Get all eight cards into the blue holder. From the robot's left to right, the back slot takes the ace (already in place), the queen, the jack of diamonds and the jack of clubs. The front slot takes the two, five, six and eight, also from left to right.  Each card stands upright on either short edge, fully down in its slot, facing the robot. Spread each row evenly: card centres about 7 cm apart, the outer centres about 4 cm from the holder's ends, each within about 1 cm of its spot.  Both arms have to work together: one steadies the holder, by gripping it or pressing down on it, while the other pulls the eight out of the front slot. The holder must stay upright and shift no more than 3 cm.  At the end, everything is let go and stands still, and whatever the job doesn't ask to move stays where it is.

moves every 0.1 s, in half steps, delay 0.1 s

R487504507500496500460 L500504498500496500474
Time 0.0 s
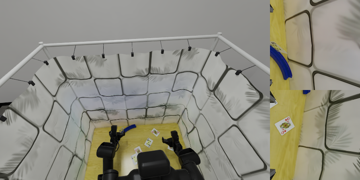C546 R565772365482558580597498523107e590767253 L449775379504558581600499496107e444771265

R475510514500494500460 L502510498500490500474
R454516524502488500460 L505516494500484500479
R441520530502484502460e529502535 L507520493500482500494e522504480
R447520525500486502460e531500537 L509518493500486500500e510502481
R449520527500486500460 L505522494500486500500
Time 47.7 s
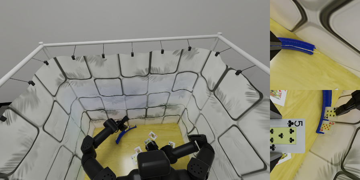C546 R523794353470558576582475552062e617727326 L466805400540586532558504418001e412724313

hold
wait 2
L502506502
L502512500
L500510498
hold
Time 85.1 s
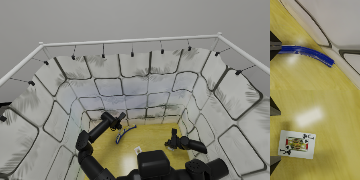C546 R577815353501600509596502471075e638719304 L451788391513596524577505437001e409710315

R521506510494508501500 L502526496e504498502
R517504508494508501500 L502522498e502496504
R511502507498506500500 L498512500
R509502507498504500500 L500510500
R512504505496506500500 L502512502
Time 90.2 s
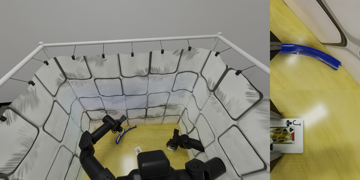C546 R582826355500600501592500461062e635723307 L451801391513596523577505436001e411714316

R468456501516484498500 L500500500500500500520
R458464500522478496500 L500500500500500500520
R444470493522474496500 L500496500500500500516
R447474491524474496500 L500492500500500500505
R443476488524474496500 L500476500
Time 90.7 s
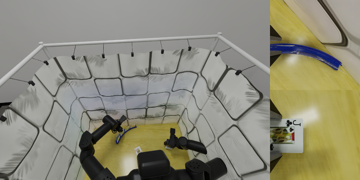C546 R572816357502598521598503479062e636722306 L451801391513597523577505436020e410713316

R439478486522472496500 L500462500
R439478488522472496500 L502446502
R441476490524472496500 L504438500
R443476488522474496500e490526497 L523444488501504488507
R443478488522474496500e488528497 L540456478500506478507
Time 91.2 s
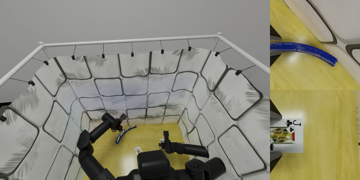C546 R559810356499591541600500502062e634725307 L453791389515596522577503436021e409711316

R445478491522476498500 L552476465499508472505
R447480489520476498500 L560486462497510470500
R463488488514482497500 L541496468496508478500
R463486490514482497500 L543494468498506478500
R458482494518480496500 L554492463499508474500
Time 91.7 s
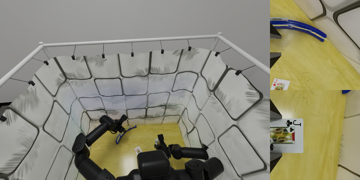C546 R547805356491581558597495522062e631730308 L466786381539590519570484431026e404711310

R463486492514484497500 L543496468498508480500
R463484492514482497500 L541494468496506478500
R456480496520478496500 L554490463497508472500
R462484494514484497500 L541496468498506478500
R465486493514484497500 L543496468498506478500e494526481
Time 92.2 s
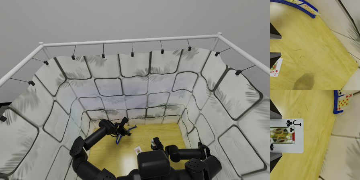C546 R537801354483572567593488536062e627733309 L478785373559580513560468426026e401714305

R458478496520478496500 L554492463497508472500
R463484492514482497500 L543496468496508478500
R464484495514484497500e488518499 L539498468496508480500
R460480498518482496500e486520499 L552492465499508474500
R466486495512486497500 L541496468498506480500
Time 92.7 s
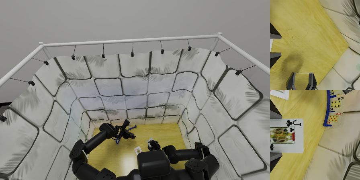C546 R529796354475562574586479547062e625736311 L490783366574567508547456424026e400719302

R478492496508490499500 L541496466496506478500
R484494496508492499500 L552492463497508472500
R488494497506494499500 L544498464496508478500
R494498497 L543504472498506484500
L546504478499504486500
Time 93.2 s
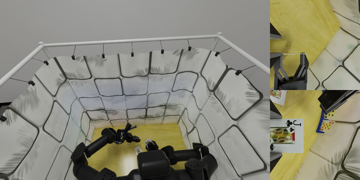C546 R524794354470557576582475551062e622738312 L501782357586550501533446422026e401724299

L542506478497504488500
L531508487499502494500
L526510497e516524504
L522510500500500498500e514522503
L518508500
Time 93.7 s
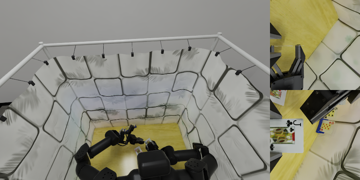C546 R524794354470557576582474551062e622738312 L511784354590544499527443422026e404729300

L514506501
L510504501
L510506501
L510506501
L512508499
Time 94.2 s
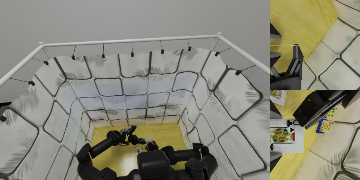C546 R524794354470557576582474551062e622738312 L514785354590543499527443422026e406731301

L508504501
L504502502
hold
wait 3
L498500502498500500500
hold
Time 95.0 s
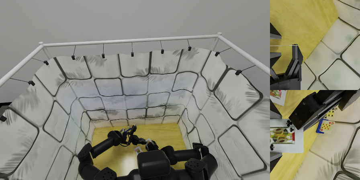C546 R524794354470557576582474551062e622738312 L514786354590544499527443422026e406732302

L500500500498500500473
L502498498498500500473
L500498500498500500483
hold
hold
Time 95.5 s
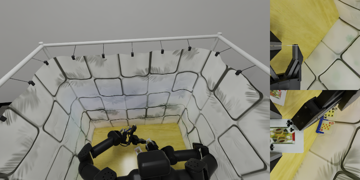C546 R524794354470557576582474551062e622738312 L514786354590543498527442423001e407732302

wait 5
R500500500500500500514
R500500500500500500513
R500500500500500500509
hold
hold
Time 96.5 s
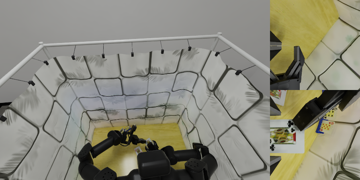C546 R524794354470557576582474551074e622738312 L514786354590543499527442423001e407732302

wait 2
R503494490498500500500 L493500509502500502499
R504490482 L486500521
R500496480490502497500 L472498543511500509499
R494506479482504496500 L460494558517500516499
R489500489488502499500 L467490549513500511499
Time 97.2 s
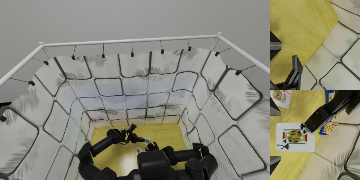C546 R523794349472563572582477552074e621739312 L509786361587549501530448420001e407730304

R484506494486504497500 L467490549515502513499
R480516496480506494500 L461494554520502518499
R476514502482504494500e467522513 L462490557520500518499
R478518502482504494500e467522511 L463492553518500518499
R476524498476506494500 L458492556520502520499
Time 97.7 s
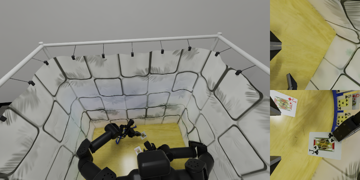C546 R519798347477575562583482553074e615742316 L500784374580560508535465413001e407725307

R480520500480506494500 L465490551519502516499
R480516504482506494500 L465490553519502516499e505494509
R478524500478506494500 L460494556520502520499e505494509
R478518502482504496500 L467490551519500516499
R480518502480506494500 L465490549519500516499
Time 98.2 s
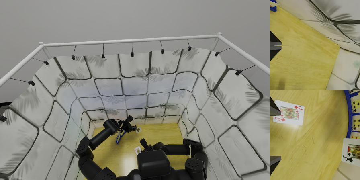C546 R513804345483587547584488553074e605745320 L490782387570569518537486408001e407722310

R478522500477506492500 L461490554520502518499
R478518504482506494500 L465490551517502516499
R480520504482506494500 L465492551519502516499
R478524498476506494500e459490528 L460494556520502520499
R480518502480504494500e465484531 L467494547517500516499
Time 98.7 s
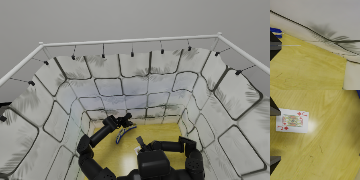C546 R508809343490595530586493551074e597746324 L482781399560575528537505407001e408719312

R480522504479506492500 L474512542513502511499
R474528497475506492500 L474532538509502511499
R482520502484504494500 L482530522503500506499
R488512503488504497500e476478524 L495532508
R490512499488504497500e477474528 L498536504498500500499
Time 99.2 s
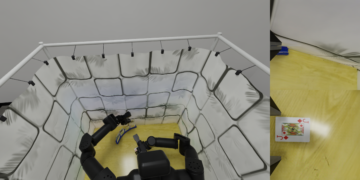C546 R503815341495599511588499548074e587744330 L476785408554577534535517408001e411719315

R491510507492502495500 L498540500
R492510503492502495500 L500532500
R494508501492502497500 L500526500498500500499
R496506500494502497500e486478517 L500520500
R496506502496502498500e488474521 L500516500
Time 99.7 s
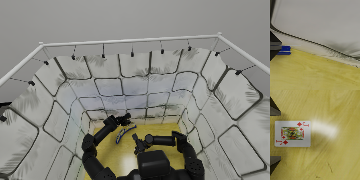C546 R501817341498600503589500546074e582741333 L475792408554578533535515408001e413722315

R497504506498500498500 L500516500498500500499e508516499
R496504504496502498500 L500516500e510518501
R496506502494502497500 L502516500
R496504500e487484513 L500514500
Re495482512 L502508500
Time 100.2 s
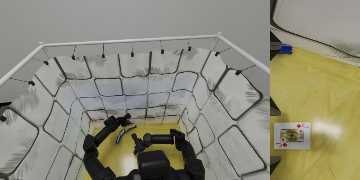C546 R499818341499600500589501545074e579738336 L475795408554578532535513407001e415725315

R502500504 L500502502
hold
hold
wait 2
R498508502 L500502500498500500499
R498520502 L498504500
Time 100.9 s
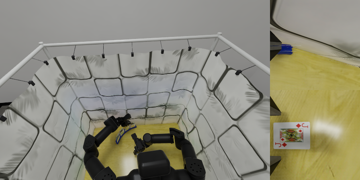C546 R499818341499600500589500546074e578737337 L475796408554578532535513407001e415725316

R502534504 L500504500
R504538502498498500500 L500504500
R504536500 L500504500
R502526502 L500504498
R502522500 L500506498
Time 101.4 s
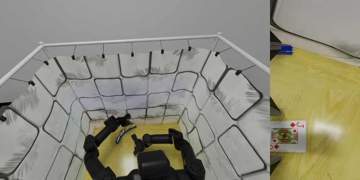C546 R499825342499600500589501546074e576738336 L475796408554578532536513407001e415725316

R502518500 L500508498
R504518500 L500508498
R502512500 L500506498
R502508500 L500506498
R502504498 L500508500
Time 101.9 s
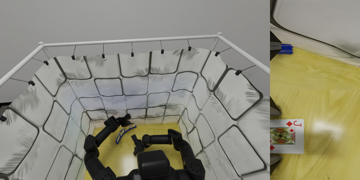C546 R499828343499600500589501546074e575739336 L475797408554578531535513407001e416726316

R502504498500500498484 L498510500
R502504498500500498484 L498510500
R502502500500500500488 L500510500
L500510500
R504504500 L500506500
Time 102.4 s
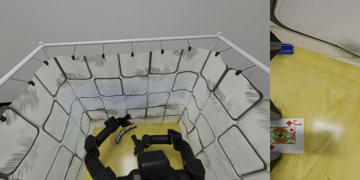C546 R498828342499600500589501546063e575739336 L475799408554578531535513407001e416726316

R504504500
R504504500500500498506
R504504500
R504504500
R504504500
R504502500
R504502498
R504504500
R504504500
R504502498
R504502500
R502502500
R502496498 L500506500
R502488500 L500512500
R506470501504500502500 L500510498
